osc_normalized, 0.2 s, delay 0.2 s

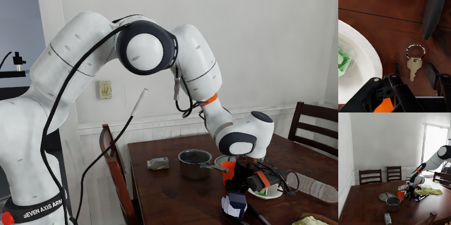R 565 -274 15, 10 23 -97, -92 38 0, 43. Camera -125 -592 527, 70 67 -24, 69 -73 -3

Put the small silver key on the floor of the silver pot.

[-0.001, 0.000, -0.020, 0.000, 0.000, 0.000, 0.04]
